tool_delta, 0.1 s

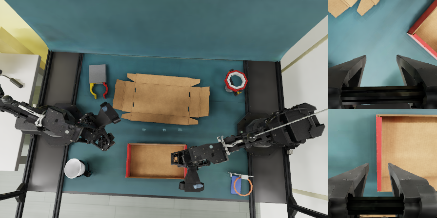R 104 927 2, -1 99 -11, -100 -1 2, 29. L -228 860 122, 21 96 17, 63 -1 -78, 48. Camera 1026, 0 97 24, 100 0 0

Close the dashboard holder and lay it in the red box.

R500500500500500500501 L511474518504496485506
